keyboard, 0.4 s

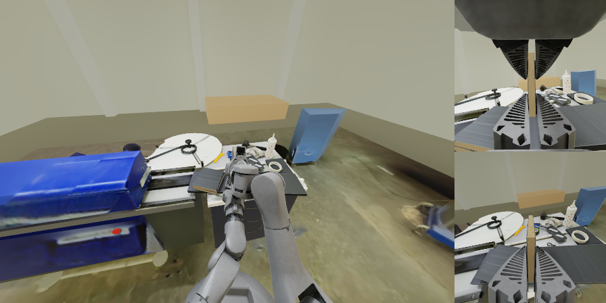R 42 451 534, -2 55 84, 100 9 -3, 21. L 37 511 517, 2 1 100, 100 9 -2, 20. Base. Camera 682, 0 57 82, 100 -1 0

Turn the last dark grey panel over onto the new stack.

R> d4 r3 i1 z18 L> f5 x20
